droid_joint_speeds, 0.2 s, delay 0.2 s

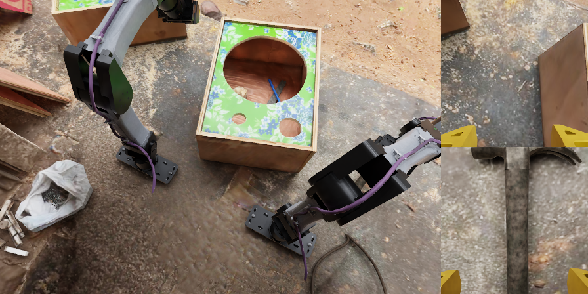R joints -33 93 68 -49 -5 -17, 299 -407 111, 28 -7 -96, -26 -96 0, 59. L joints 7 88 91 -61 1 -11, 377 274 263, 54 5 -84, 28 -95 12, 40. Camera -166 -124 866, 35 18 -92, 46 -89 0

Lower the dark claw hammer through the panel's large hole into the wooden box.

[0.04, 0.33, -0.06, 0.37, 0.01, 0.03, 0.35, 0.00, 0.00, 0.00, 0.00, 0.00, 0.00, 0.57]
